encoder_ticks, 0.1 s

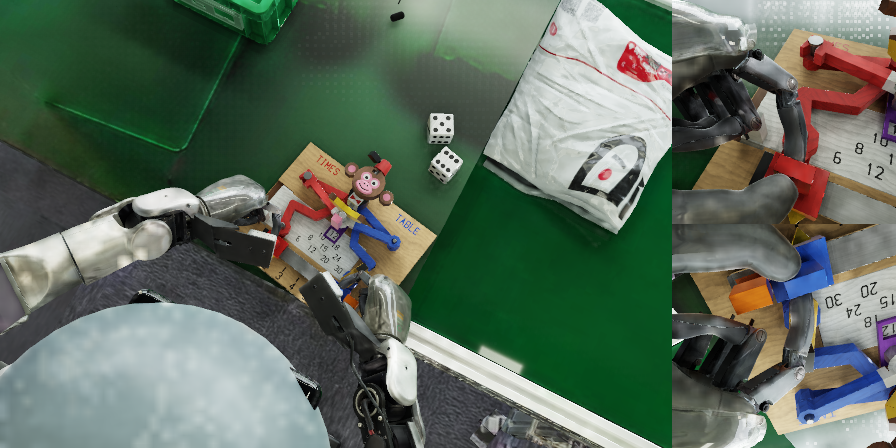R joints -8 -1 39 -79 40 -1 19, 322 -1 56, 2 69 -73, 100 -5 -1, 9, tips 89 106 103, 39 129 129, 15 103 70, -4 109 76, -20 104 68. L joints -15 22 -37 -83 -28 -12 5, 346 133 56, -11 -58 -80, -99 17 1, 9, tips 90 -113 94, 40 -130 128, 15 -102 70, -3 -112 70, -17 -107 70. Camera 141 -94 1157, 24 13 -96, 47 -88 0
1954,2041,2496,1144,2501,2040,2261,9,89,106,103,39,129,129,15,103,70,-4,109,76,-20,104,68,1873,2293,1625,1108,1731,1907,2099,9,90,-113,94,40,-130,128,15,-102,70,-3,-112,70,-17,-107,70

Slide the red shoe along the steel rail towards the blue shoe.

1955,2040,2495,1144,2502,2035,2258,0,89,106,103,39,129,129,15,103,70,-4,109,76,-20,104,68,1877,2287,1621,1104,1726,1908,2106,0,90,-113,94,40,-130,128,15,-102,70,-3,-112,70,-17,-107,70
